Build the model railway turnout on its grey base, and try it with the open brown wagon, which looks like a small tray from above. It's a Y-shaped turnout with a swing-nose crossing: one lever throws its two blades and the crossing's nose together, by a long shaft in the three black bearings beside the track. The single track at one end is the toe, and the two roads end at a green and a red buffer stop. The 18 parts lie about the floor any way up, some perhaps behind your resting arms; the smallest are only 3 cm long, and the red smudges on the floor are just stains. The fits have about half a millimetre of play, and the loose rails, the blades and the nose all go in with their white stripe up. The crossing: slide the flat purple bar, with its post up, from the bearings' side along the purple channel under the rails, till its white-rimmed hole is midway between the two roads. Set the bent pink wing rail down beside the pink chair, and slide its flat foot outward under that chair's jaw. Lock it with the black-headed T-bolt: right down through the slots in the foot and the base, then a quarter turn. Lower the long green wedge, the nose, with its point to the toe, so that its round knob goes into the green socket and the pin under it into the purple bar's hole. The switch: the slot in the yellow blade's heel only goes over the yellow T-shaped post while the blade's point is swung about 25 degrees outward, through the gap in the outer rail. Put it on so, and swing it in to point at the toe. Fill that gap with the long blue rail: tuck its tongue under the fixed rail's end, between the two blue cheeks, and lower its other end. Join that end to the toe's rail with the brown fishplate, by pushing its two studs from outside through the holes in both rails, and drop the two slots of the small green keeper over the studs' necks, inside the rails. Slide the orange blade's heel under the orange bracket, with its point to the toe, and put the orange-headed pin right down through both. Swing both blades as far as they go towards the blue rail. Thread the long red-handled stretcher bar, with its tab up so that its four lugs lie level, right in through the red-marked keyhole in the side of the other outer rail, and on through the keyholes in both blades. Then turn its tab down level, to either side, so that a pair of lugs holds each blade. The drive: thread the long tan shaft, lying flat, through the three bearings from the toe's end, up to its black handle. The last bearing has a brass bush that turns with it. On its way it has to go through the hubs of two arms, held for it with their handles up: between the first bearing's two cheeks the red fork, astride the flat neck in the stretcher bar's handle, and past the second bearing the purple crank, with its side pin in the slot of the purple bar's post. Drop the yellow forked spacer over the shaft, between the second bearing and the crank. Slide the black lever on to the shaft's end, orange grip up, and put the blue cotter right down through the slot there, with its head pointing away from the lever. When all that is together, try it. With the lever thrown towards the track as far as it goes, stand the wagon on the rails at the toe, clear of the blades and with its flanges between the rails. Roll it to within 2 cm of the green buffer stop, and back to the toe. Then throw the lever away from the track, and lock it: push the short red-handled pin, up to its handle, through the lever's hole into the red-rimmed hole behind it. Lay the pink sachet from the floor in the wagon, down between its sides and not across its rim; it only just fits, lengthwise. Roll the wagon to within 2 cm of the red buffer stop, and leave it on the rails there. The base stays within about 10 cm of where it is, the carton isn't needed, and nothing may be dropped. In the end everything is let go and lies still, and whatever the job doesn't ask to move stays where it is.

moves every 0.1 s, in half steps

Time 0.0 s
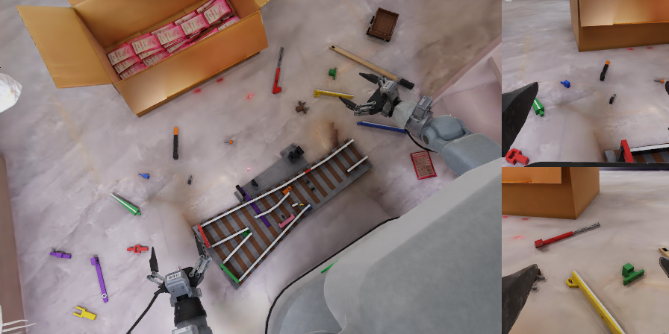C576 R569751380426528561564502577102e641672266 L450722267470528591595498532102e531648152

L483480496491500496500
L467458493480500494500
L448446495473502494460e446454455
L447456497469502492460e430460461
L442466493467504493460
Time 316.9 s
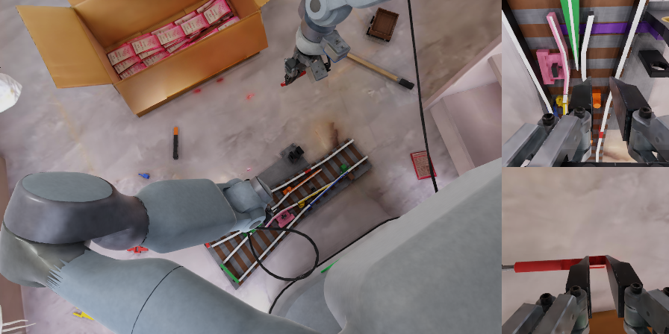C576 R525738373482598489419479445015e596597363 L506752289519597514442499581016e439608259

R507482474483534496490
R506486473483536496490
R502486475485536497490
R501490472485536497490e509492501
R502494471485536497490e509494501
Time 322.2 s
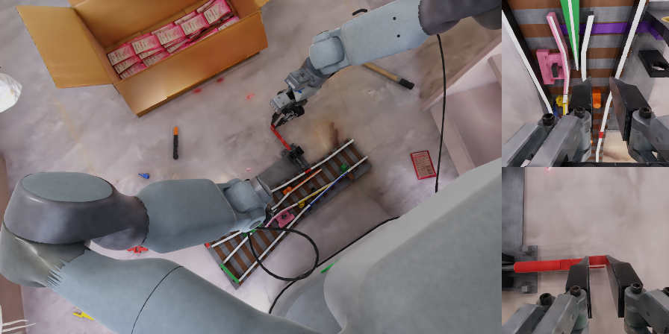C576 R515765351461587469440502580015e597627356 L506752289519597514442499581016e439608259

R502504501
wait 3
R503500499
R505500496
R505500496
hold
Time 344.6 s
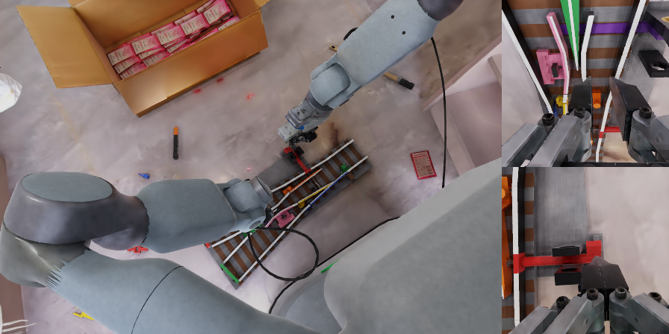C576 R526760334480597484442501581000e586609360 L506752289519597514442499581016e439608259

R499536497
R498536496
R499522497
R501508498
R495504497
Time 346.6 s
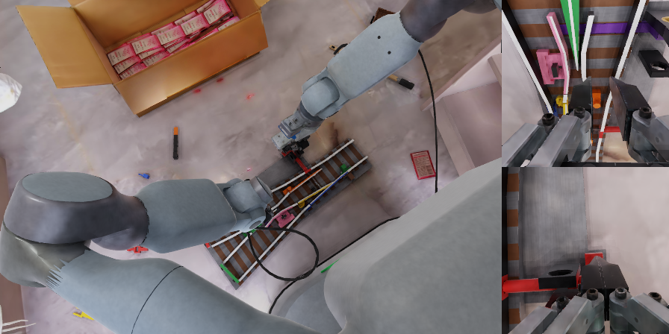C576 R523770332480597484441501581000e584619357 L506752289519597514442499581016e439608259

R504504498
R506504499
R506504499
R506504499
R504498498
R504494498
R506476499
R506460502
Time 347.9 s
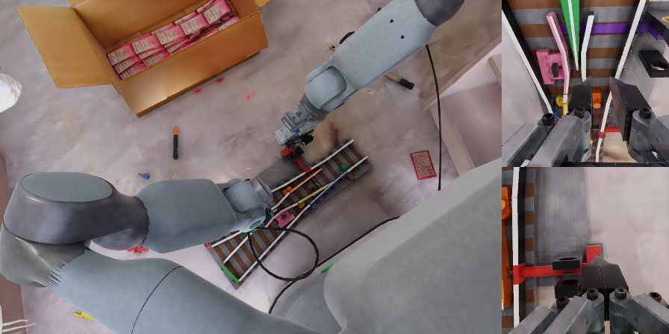C576 R524760332480597484441501581000e588612360 L506752289519597514442499581016e439607260

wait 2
L481494492497510512500
L464488486492518523500
L449486483493520522510
L438490479494516517510e514454533
L429494473492514519507e515454531
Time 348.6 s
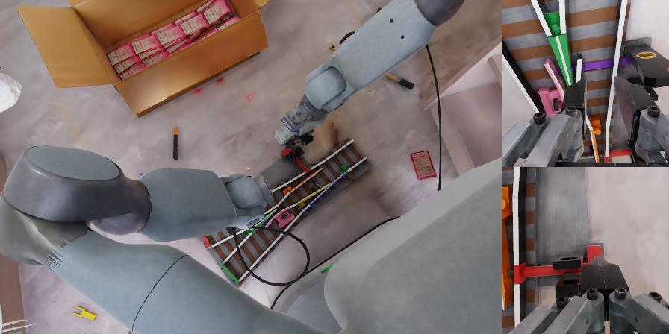C576 R524760332480597484441502581000e588612360 L495750285504600507453496588025e441601266

L430492476494514517500
L429496473496512514500
L428496472496510514500
L456498479496504509500e515474521
L457498482497504508500e519474526
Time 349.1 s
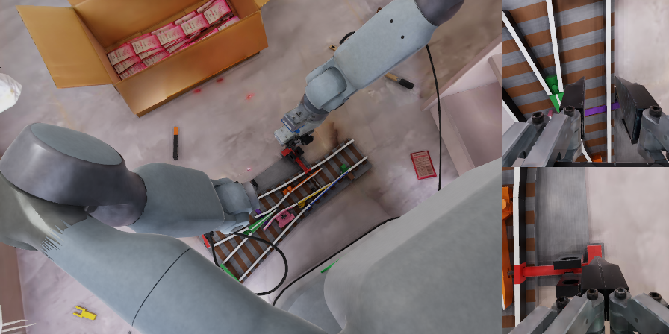C576 R524760332480597484441502581000e588612360 L480749280493600504461494592026e443594269

L442500479496510509500
L423500471494510513500
L423502476496510514500
L422502480496510514500
L423504476496508514500e512488515
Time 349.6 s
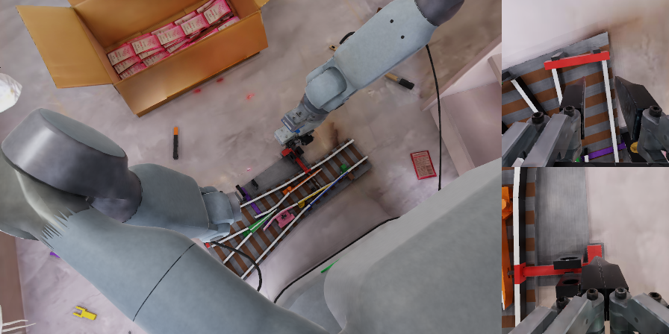C576 R524760332480597484441502581000e588612360 L463750273484599501471494595026e445590271

L422504478497508512500e512492515
L420506477496510514500
L419506478496510514500
L423510479496510514500
L424512474495508516500
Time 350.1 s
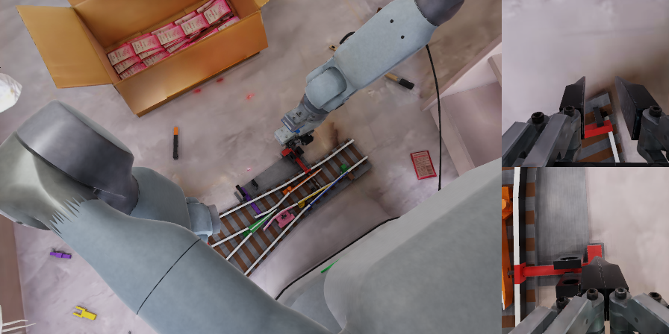C576 R524760332480597484441502581000e588612360 L445751268473596499479495598026e447590274

L424514474495510516500
L426518478495512516500
L430522479496512517500
L443520482496510514500e496534495
L454518482495508511500e494528491
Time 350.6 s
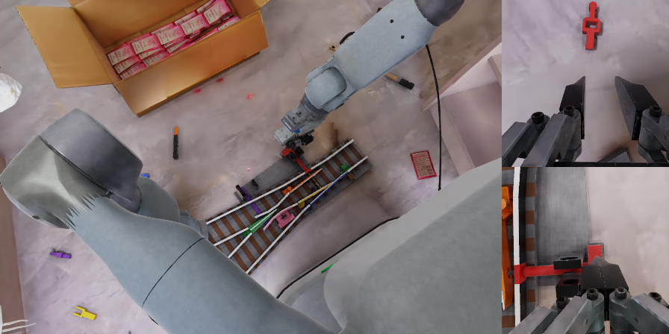C576 R524760332480597484441502581000e588612360 L430756262461592498490497599026e447597275

L465520492497508512500
L477522495498508511500
L485520497497506508500
L485516497497506508500
L487514498498506506500
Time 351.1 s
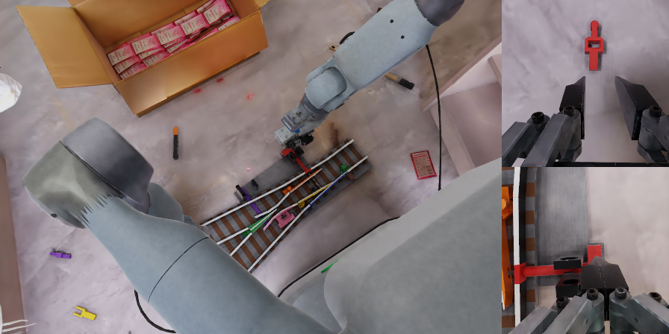C576 R524760332480597484441502581000e588612360 L425760261454589499495499600026e449604275

L489514498498504506500
L487512498498504506500
L488512500498504506500
L490508501499504504500
L494504501
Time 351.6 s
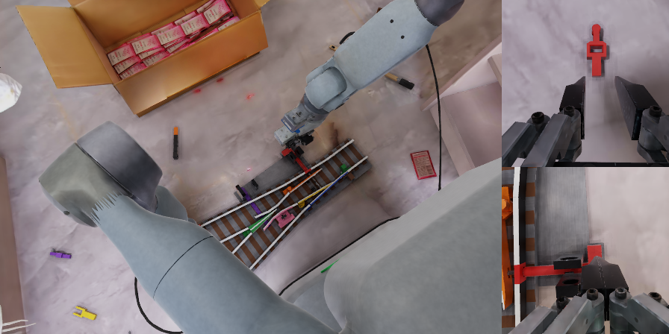C576 R524760332480597484441502581000e588612360 L423763260451587499498500600026e450608276

L494500501
L496500502
L496500502
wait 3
L494516498
L489530498
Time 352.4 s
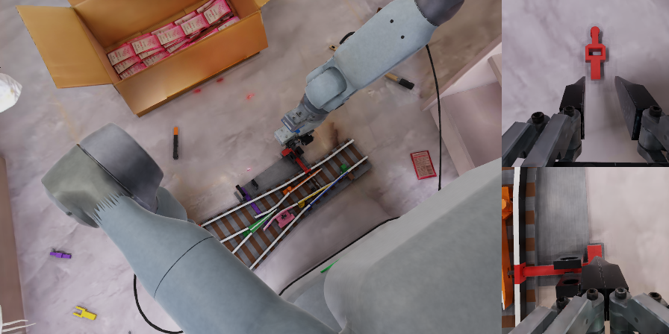C576 R524760332480597484441502581000e588612360 L422765260450587499499500600026e450610276

L494522498
L496518499
L496522499
L496524499501500498500
L499514502e491510485
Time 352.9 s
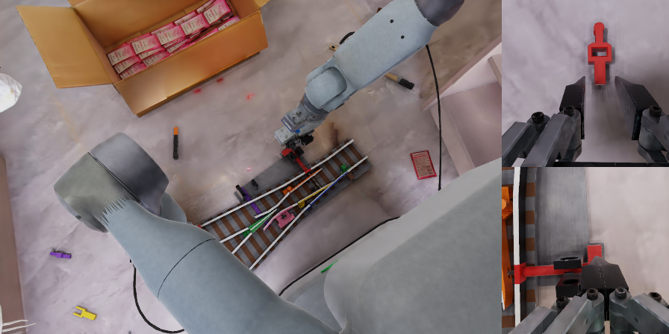C576 R524760332480597484441502581000e588612360 L421770260450587500500500600026e451615275

L497512501e490508486
L497514498
L498512499
L497510501
L497514501
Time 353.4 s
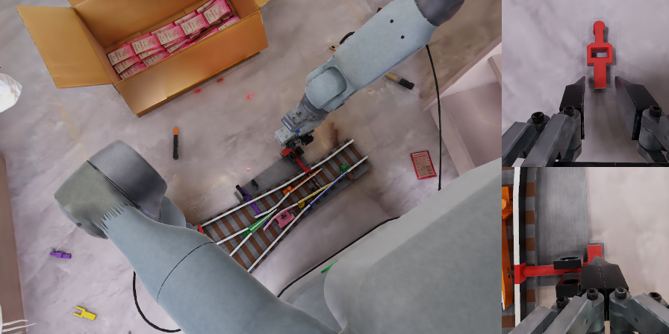C576 R524760332480597484441502581000e588612360 L419772260450587500499500600026e450617273

L497512501
L500506500
hold
hold
hold
L502502501501500498475
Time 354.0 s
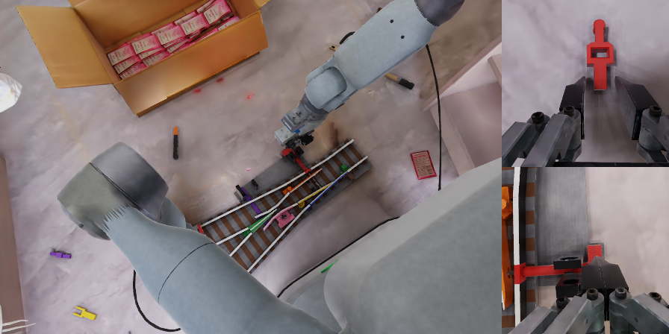C576 R524760332480597484441502581000e588612360 L419774260451587500499500600021e450618273

L500500500500500500475
L498500499500500500484
L498500499500500500492
L498500499500500500492
L498500499500500500492
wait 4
R517490518500506500500 L507470500501498498492
R533480538500514500500 L515442503
